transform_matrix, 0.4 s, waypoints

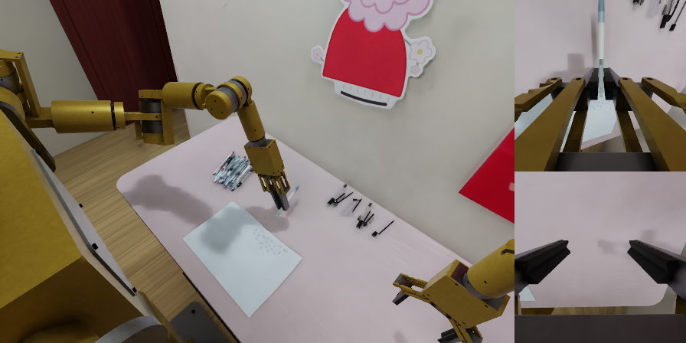R 444 -459 98, 4 1 -100, -2 -100 -1, 91. L 471 -31 69, 7 -40 -91, 21 -89 40, 8. Camera 71 -339 764, 46 49 -74, 73 -69 0
right matrix: 0.999 -0.022 0.037 0.444 -0.022 -1.000 0.012 -0.459 0.037 -0.013 -0.999 0.098; gripper: 0.091
left matrix: 0.976 0.207 0.070 0.471 0.218 -0.891 -0.399 -0.031 -0.020 0.405 -0.914 0.069; gripper: 0.008

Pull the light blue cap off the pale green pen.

right matrix: 0.999 -0.023 0.039 0.446 -0.024 -1.000 0.012 -0.459 0.039 -0.013 -0.999 0.099
left matrix: 0.994 0.091 0.059 0.402 0.109 -0.840 -0.531 -0.174 0.001 0.534 -0.845 0.078; gripper: 0.000
